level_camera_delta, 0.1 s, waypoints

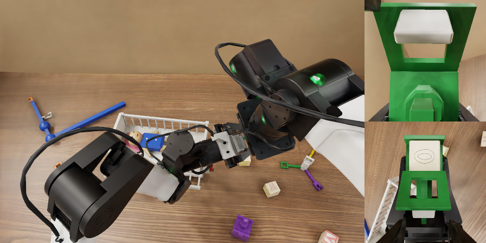R 130 442 301, 3 91 42, 29 40 -87, 34. L 155 511 343, 95 -18 24, 29 40 -87, 39. Camera 703, -3 80 61, 100 4 0

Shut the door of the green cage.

R502507506500500500499 L499500502500500500488
